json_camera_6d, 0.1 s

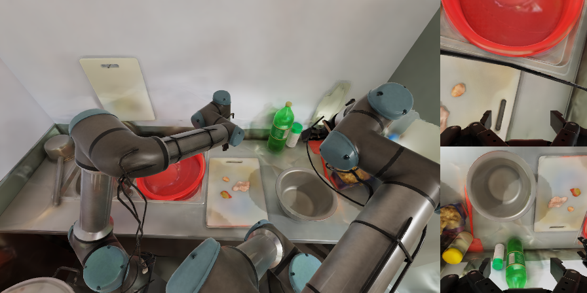R 339 -20 695, 0 23 97, -100 -3 0, 88. L 15 -15 1065, 3 61 79, -21 -77 60, 88. Camera 928, 1 -66 -75
{"right": {"position": [0.339, -0.020, 0.695], "rotation": [-0.033, 0.972, -0.231, -0.999, -0.034, 0.003], "gripper": 0.088}, "left": {"position": [0.015, -0.015, 1.065], "rotation": [-0.978, 0.179, -0.106, -0.207, -0.770, 0.604], "gripper": 0.088}}

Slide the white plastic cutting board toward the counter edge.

{"right": {"position": [0.339, -0.020, 0.694], "rotation": [-0.033, 0.972, -0.231, -0.999, -0.034, 0.003], "gripper": 0.088}, "left": {"position": [0.075, 0.048, 1.121], "rotation": [-1.000, 0.004, -0.007, -0.008, -0.754, 0.657], "gripper": 0.088}}
